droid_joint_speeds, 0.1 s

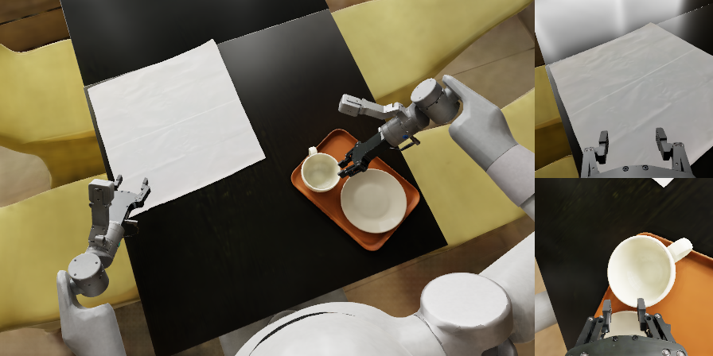R joints 36 71 -51 -86 43 39 72, 350 -269 117, -7 69 -72, 73 -46 -50, 30. L joints 3 30 1 -100 -16 28 -27, 512 234 111, 79 -41 -45, -48 -88 -5, 57. Camera 157 15 1009, 26 -10 -96, -37 -93 0

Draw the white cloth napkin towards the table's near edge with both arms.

[0.29, -0.33, -0.11, -0.12, -0.35, -0.07, -0.03, 0.57, 0.00, 0.18, 0.01, 0.07, -0.04, 0.02, -0.20, 0.20]
